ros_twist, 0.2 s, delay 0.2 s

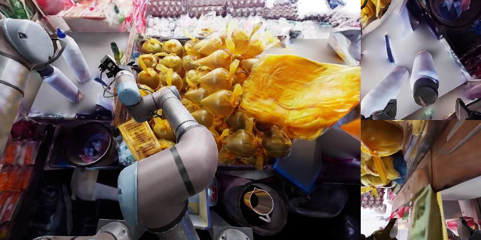R 778 285 206, 83 40 -38, -41 91 7, 88. L 620 495 388, 24 32 -91, -78 63 1, 88. Camera 227 -56 821, 38 5 -92, 4 -100 -4

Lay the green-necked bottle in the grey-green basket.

right_twist: {linear: {x: 0.037, y: 0.019, z: -0.016}, angular: {x: 0.00, y: 0.00, z: 0.00}}
right_gripper: {position: 0.087}
left_twist: {linear: {x: 0.000, y: 0.000, z: 0.000}, angular: {x: 0.00, y: 0.00, z: 0.00}}
left_gripper: {position: 0.088}
